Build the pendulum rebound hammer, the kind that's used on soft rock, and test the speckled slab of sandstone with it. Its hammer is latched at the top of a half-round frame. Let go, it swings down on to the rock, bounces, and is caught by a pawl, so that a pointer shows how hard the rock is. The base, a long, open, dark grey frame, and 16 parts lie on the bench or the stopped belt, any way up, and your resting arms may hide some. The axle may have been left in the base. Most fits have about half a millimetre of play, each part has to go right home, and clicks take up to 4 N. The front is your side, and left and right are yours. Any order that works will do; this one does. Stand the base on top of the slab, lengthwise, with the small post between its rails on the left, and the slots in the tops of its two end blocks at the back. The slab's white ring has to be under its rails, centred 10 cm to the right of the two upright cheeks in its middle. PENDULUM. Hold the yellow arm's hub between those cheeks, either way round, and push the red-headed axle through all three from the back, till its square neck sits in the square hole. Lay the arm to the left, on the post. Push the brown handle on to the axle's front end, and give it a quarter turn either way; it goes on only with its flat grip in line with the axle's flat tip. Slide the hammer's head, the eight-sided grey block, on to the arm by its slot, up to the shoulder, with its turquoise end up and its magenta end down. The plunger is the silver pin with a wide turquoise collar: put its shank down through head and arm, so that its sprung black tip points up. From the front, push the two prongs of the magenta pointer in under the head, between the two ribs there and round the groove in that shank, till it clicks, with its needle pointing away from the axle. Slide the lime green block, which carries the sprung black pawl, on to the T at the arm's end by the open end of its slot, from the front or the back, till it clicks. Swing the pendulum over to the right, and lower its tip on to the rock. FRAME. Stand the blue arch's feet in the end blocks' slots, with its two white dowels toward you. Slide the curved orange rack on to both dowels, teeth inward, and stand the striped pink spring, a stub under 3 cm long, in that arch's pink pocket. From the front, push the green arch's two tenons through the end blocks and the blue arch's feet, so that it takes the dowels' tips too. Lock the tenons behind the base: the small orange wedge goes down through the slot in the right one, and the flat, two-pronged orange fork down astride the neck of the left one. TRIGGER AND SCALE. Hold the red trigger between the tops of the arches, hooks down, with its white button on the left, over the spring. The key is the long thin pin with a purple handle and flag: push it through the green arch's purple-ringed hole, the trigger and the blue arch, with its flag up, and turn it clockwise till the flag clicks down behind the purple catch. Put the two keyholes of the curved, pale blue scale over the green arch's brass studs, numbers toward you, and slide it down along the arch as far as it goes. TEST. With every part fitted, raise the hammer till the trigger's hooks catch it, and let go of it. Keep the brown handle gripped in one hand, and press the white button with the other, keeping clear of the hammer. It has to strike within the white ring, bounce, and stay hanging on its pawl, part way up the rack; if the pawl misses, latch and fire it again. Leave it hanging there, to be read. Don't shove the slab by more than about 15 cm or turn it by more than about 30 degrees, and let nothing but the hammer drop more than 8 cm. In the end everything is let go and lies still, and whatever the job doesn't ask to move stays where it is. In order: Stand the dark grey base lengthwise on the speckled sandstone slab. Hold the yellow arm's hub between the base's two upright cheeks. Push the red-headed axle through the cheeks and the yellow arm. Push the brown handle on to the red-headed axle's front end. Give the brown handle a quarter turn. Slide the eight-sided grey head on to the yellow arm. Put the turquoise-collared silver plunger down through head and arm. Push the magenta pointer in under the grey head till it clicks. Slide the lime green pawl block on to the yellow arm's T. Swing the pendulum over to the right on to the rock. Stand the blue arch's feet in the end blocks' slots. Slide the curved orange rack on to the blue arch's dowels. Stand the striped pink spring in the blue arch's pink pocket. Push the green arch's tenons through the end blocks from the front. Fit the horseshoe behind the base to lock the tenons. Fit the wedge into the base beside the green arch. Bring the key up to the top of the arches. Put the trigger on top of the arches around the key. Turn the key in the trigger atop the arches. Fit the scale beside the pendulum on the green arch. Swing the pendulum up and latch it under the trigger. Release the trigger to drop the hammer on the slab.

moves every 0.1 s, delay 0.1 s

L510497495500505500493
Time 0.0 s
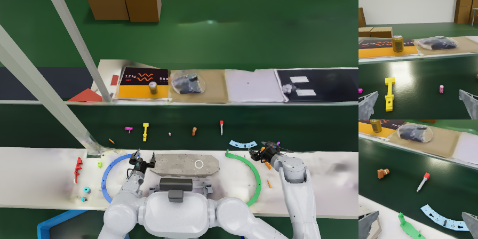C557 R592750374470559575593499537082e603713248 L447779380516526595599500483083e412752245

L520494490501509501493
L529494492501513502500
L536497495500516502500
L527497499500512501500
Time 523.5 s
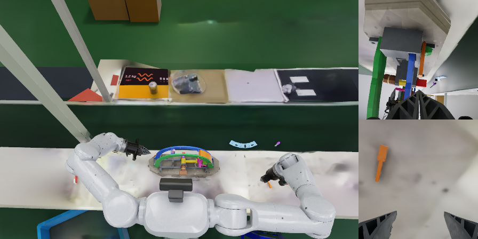C557 R616804345480598502413483453046e612697281 L451796384587548492502513599000e393705338

R514502492498506495500
R513501492498505495500e499491502
R512501493498505496500e499491502
R508502493498503497500
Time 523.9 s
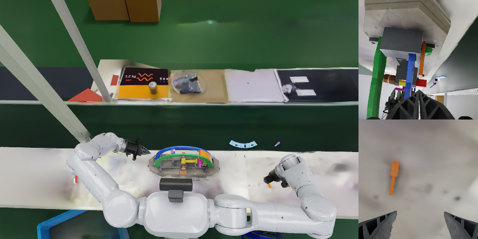C557 R621805343486599501409488460046e612695281 L451796384587548492502513599000e393705338

R508503494499504497500
R509502495499505496500
R508502494499504496500
R506502496500503497500
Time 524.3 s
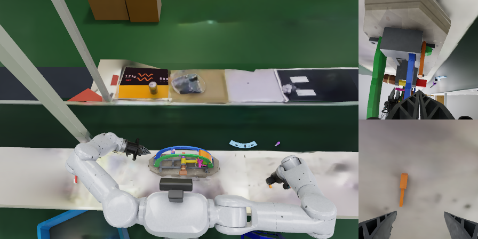C557 R625806341491600501406492466046e612694281 L451796384587548492502513599000e393705338

R506502496499503498500
R506502496499504498500
R506502497500504498500
R505502497500502498500
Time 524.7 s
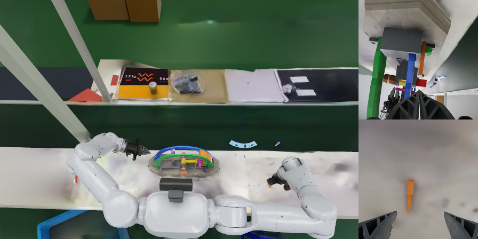C557 R627807339494600501404495471046e612694281 L451796384587548492502513599000e393705338

R504501498499502498500
R502502498
R501504499500501499500
R501505500
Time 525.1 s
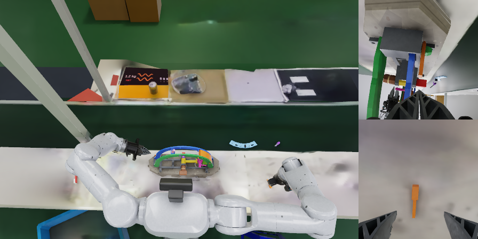C557 R629807339497600500404497473046e612694281 L451796384587548492502513599000e393705338

R500506499500501499500
R500506499500502499500
R500506499
R500506499500501499500
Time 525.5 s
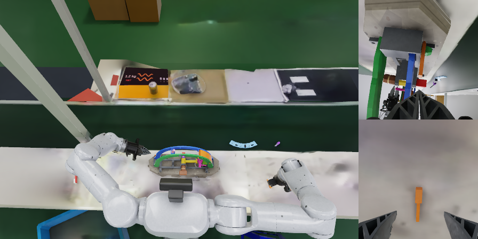C557 R629809338498600500403499475046e612694281 L451796384587548492502513599000e393705338

R501506499500502499500
R499506499
R499504500
R500502500
